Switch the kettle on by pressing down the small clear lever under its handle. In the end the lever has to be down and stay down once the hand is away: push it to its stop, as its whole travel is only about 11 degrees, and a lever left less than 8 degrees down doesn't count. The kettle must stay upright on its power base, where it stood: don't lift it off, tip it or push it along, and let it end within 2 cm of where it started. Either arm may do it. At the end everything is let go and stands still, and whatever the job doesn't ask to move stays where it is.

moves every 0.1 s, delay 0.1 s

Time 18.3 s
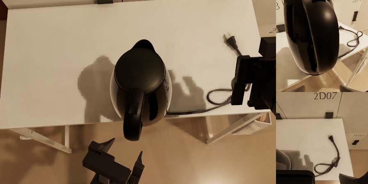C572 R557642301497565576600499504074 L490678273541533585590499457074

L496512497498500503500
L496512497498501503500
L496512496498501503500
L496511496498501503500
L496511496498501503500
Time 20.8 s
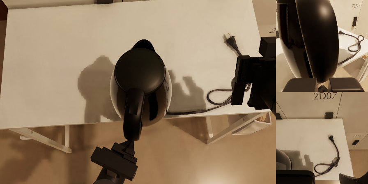C572 R557642301497565576600499504074 L494681279542525588590501457000

L501506506503501500500
L500506505
L500507505502500500500
L501505505503501499500
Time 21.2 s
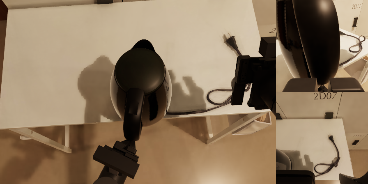C572 R557642301497565576600499504074 L495681280541522588590502457000

L501507505
L500507504
L500506504
L500506503
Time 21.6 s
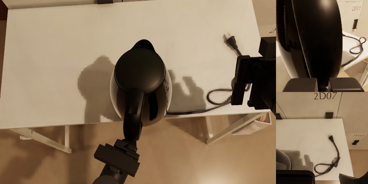C572 R557642301497565576600499504074 L496682282542520589590501457000

L500508503
L500508502
L500509501
L500509500
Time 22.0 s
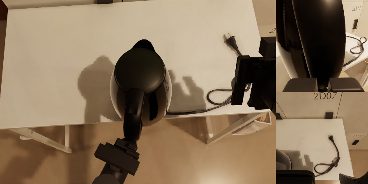C572 R557642301497565576600499504074 L496684283542520589590501457000

L500510500
L498511499
L497513498499501503500
L496514496498501503500
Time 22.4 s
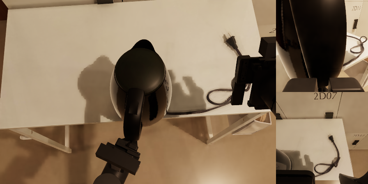C572 R557642301497565576600499504074 L496685283542519589590501457000

L495516495497501504500
L495516495497501504500
L494518494496501505500
L493519493496501505500
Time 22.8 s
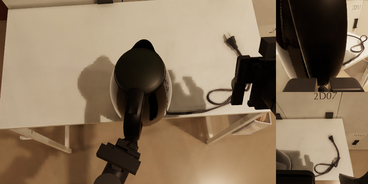C572 R557642301497565576600499504074 L496686283542519589590501457000

L493521493495501506500
L492524492494501507500
L491526491493501508500
L491528491493501508500
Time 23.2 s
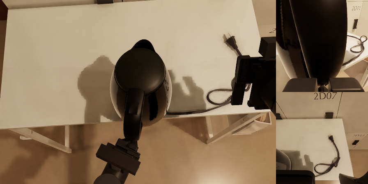C572 R557642301497565576600499504074 L496686283542518589590501457000

L490531490492501509500
L489534489491501510500
L488535488490501510500
L487538487489501511500
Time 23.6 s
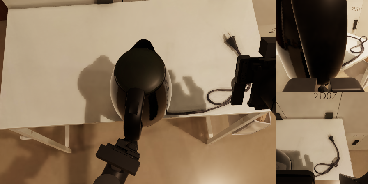C572 R557642301497565576600499504074 L496686283542518589590501457000

L486540486489501512500
L486542486488501513500
L485544485487501513500
L484546484487501514500
